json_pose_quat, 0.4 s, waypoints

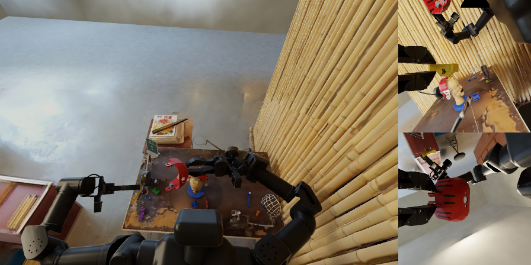R 336 51 522, -18 98 10, 42 -1 91, 29. L 335 326 294, 19 -97 -17, 41 23 -88, 16. Camera -99 -3 1261, 66 1 -75, 5 -100 2
{"right": {"position": [0.336, 0.051, 0.522], "rotation": [0.221, -0.083, -0.667, -0.707], "gripper": 0.029}, "left": {"position": [0.335, 0.326, 0.294], "rotation": [0.208, 0.105, 0.757, -0.611], "gripper": 0.016}}

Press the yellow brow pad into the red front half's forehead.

{"right": {"position": [0.306, 0.039, 0.532], "rotation": [0.255, -0.039, -0.621, -0.740], "gripper": 0.000}, "left": {"position": [0.340, 0.286, 0.326], "rotation": [0.204, 0.135, 0.710, -0.661], "gripper": 0.000}}
